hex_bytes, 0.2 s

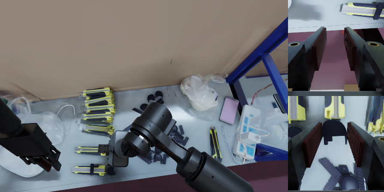R -140 660 25, -34 94 1, 2 0 100, 35. L -320 594 -30, 3 91 -42, 100 0 6, 25. Camera 723, -1 93 36, 100 1 0

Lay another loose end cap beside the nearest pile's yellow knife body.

7BB80D8F6800800800ABF800800800800800800B18
